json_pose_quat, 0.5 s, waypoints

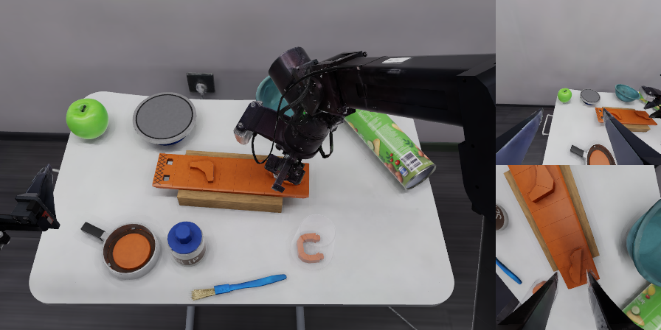R 352 -84 88, 9 21 -97, 91 -42 -1, 43. L 251 285 236, 98 -13 -14, -11 -98 14, 87. Camera -33 -27 708, 53 1 -85, 0 -100 -1
{"right": {"position": [0.352, -0.084, 0.088], "rotation": [0.065, -0.838, -0.533, -0.097], "gripper": 0.043}, "left": {"position": [0.251, 0.285, 0.236], "rotation": [0.089, 0.754, 0.002, 0.651], "gripper": 0.087}}

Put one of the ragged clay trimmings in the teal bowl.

{"right": {"position": [0.357, -0.079, 0.059], "rotation": [0.060, -0.849, -0.516, -0.099], "gripper": 0.044}}
